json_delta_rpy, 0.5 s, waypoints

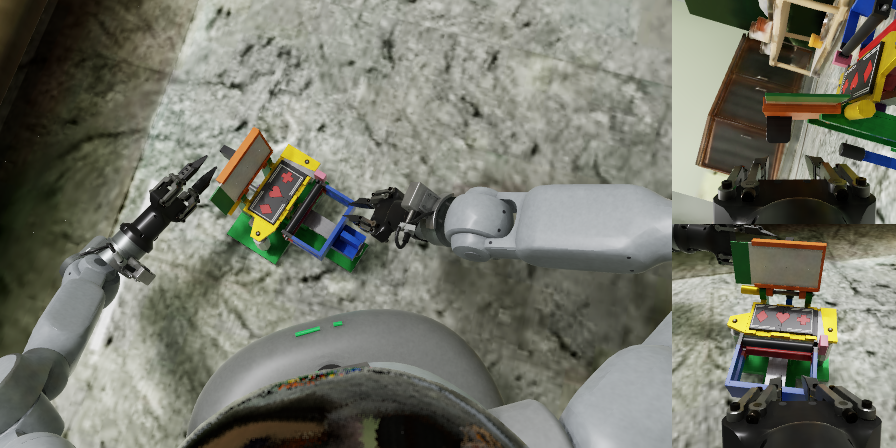R 388 -87 214, 39 54 -75, 81 -59 0, 22. L 528 154 204, 59 -80 3, -22 -20 -96, 40. Camera 115 -5 1261, 24 -5 -97, -20 -98 0

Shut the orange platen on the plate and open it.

{"right": {"position": {"x": -0.1, "y": 0.1, "z": 0.0}, "grip": 0.23}, "left": {"position": {"x": -12.9, "y": -12.8, "z": 15.1}, "rotation": {"roll": -0.4, "pitch": -3.0, "yaw": -4.3}}}
